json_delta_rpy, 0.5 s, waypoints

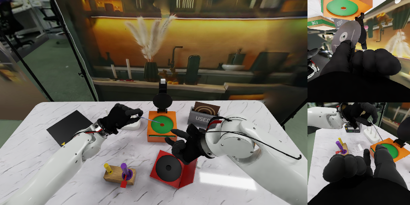R 385 -89 204, 88 42 -23, 43 -50 75, 24, tips 0 -128 192, 4 -173 193, 10 -130 121, 20 -128 110, 29 -125 98. L 483 31 203, 13 -80 -59, 76 -30 58, 0, tips -27 152 177, -29 170 178, -16 137 116, -2 136 108, 9 134 100. Camera 74 -30 702, 71 1 -71, -1 -100 -2

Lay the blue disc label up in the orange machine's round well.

{"right": {"position": {"x": 14.5, "y": -32.6, "z": 23.0}, "rotation": {"roll": 3.3, "pitch": 2.1, "yaw": 3.4}, "grip": 0.29}, "left": {"position": {"x": 5.2, "y": -46.6, "z": 13.0}, "rotation": {"roll": 6.7, "pitch": -11.0, "yaw": -6.1}, "thumb": {"thumb_x": -0.1, "thumb_y": 0.1, "thumb_z": -0.1}, "index": {"index_x": 0.0, "index_y": 0.1, "index_z": 0.0}}}
